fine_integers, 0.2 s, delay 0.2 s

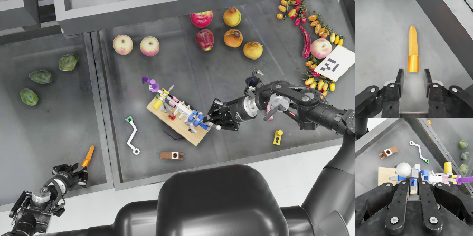R 320 -91 278, -3 70 -72, 59 59 55, 12. L 229 394 55, 45 -23 -86, -45 -89 1, 33. Camera 95 30 1314, 23 -2 -97, -9 -100 0
32011,-9052,27841,-8205,-25607,-10209,1218,22858,39363,5466,28380,-6682,7604,3312

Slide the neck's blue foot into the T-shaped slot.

32409,-8500,27834,-8132,-25594,-10224,0,22886,39363,5476,28376,-6706,7614,3361
